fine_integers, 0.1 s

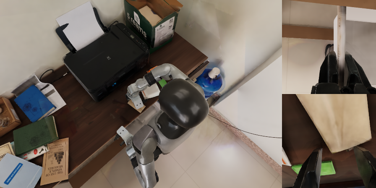R 275 21 13, 20 -2 -98, 11 99 0, 43. L 108 171 -65, 46 -2 -89, 14 -99 9, 6. Camera -69 200 896, 34 -25 -91, -58 -81 0
27463,2082,1254,1647,29375,-144,4254,10831,17083,-6518,29860,2441,7236,641

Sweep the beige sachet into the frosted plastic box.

25248,2306,1093,1701,30382,-113,4208,10832,17080,-6520,29854,2432,7237,0
